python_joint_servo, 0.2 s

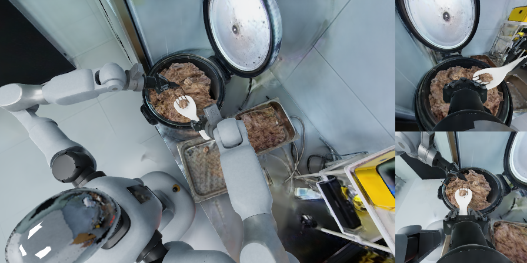R joints -109 -67 79 102 114 -32 -26, 433 73 351, 8 57 -82, 96 -28 -9, 35. L joints 149 -3 -115 -122 -91 41 1, 504 246 320, 68 -43 -59, -54 -84 0, 0. Camera 223 -134 1219, 20 18 -96, 68 -73 0
right.servo_j([-1.895, -1.172, 1.373, 1.787, 1.997, -0.562, -0.449])
right.gripper.move(0.035)
left.servo_j([2.602, -0.046, -2.007, -2.127, -1.584, 0.712, 0.015])
left.gripper.move(0.000)

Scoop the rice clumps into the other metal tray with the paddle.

right.servo_j([-1.805, -1.226, 1.299, 1.822, 2.104, -0.522, -0.423])
right.gripper.move(0.000)
left.servo_j([2.605, -0.034, -2.005, -2.103, -1.573, 0.707, 0.030])
